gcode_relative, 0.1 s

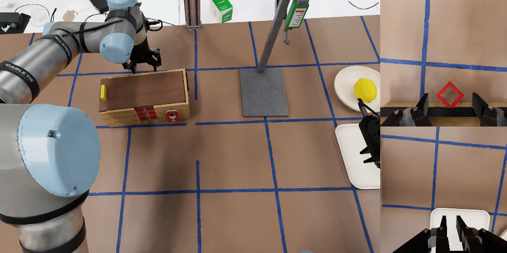R 360 -439 180, 0 0 -100, 100 8 0, 19. L 746 180 61, 0 0 -100, 9 -100 0, 72. Camera 177 -12 798, 42 4 -91, -2 -100 -5

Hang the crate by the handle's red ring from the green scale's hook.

T1 G91 G1 X0.0 Y0.0 Z0.0 A0.0 B0.0 C0.0 S18.3
T2 G91 G1 X0.0 Y0.1 Z-0.8 A0.0 B0.0 C0.0 S72.3
